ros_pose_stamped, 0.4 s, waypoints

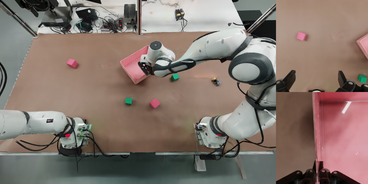R 450 -76 76, 5 2 -100, 81 58 5, 4. L 497 477 553, 4 3 -100, 2 -100 -3, 85. Camera -52 21 935, 35 1 -94, 0 -100 -1
right_pose: {position: {x: 0.4505, y: -0.0757, z: 0.0755}, orientation: {x: 0.458, y: 0.889, z: 0.020, w: 0.018}}
right_gripper: {position: 0.0035}
left_pose: {position: {x: 0.4972, y: 0.4766, z: 0.5532}, orientation: {x: -1.000, y: -0.009, z: -0.020, w: 0.013}}
left_gripper: {position: 0.0847}

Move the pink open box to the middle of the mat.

right_pose: {position: {x: 0.4564, y: -0.0667, z: 0.0788}, orientation: {x: 0.451, y: 0.892, z: 0.034, w: 0.019}}
right_gripper: {position: 0.0000}
